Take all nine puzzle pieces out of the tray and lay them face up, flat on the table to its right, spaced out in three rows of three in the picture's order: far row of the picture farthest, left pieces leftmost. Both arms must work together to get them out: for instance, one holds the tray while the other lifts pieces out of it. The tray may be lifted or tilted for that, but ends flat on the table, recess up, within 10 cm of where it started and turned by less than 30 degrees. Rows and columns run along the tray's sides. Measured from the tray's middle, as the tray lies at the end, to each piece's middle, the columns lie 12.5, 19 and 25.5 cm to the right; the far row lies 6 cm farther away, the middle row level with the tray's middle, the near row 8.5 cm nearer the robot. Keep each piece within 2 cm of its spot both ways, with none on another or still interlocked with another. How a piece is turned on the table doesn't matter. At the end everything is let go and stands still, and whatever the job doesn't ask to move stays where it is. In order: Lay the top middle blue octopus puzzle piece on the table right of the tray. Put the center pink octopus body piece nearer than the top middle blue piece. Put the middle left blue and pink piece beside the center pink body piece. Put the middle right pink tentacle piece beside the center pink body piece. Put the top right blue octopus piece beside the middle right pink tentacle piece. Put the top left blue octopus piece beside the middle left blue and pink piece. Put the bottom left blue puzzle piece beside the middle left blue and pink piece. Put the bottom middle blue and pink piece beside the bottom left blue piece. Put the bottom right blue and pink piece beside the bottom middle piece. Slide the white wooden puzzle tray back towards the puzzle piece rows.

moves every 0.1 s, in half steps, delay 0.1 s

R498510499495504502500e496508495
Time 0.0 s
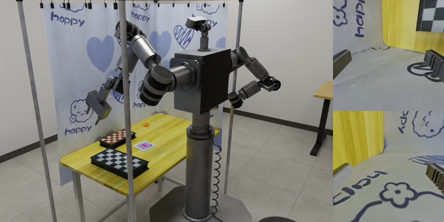C520 R554671776424535555471406520077e669623741 L394648630455582535566557452078e463535616

R490536497481512506500e481530484
R473570486462522512500e461558466 L502502501
R451598468446530517500e436582453
R420610441434534522500e411594447
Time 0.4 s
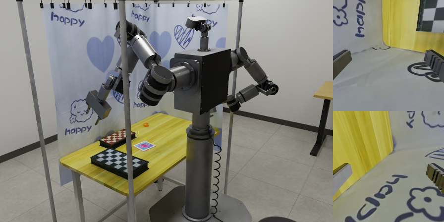C520 R549686772430544556485414549077e660633735 L394648630455582535566557452078e463535616

R386606411425534527500e386594443
R354590381421532526500e366586441
R332562359424524526500e352570446
R325528343426516525500e352548450
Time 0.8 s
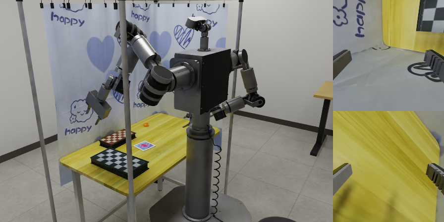C520 R520707747431560541516458589077e635650722 L394648630455582535566557452078e463535616

R332498342433510519500e358528457
R358478361447506515500e378512466
R394472393463502510500e407502474
R438478436479500505500e444498487
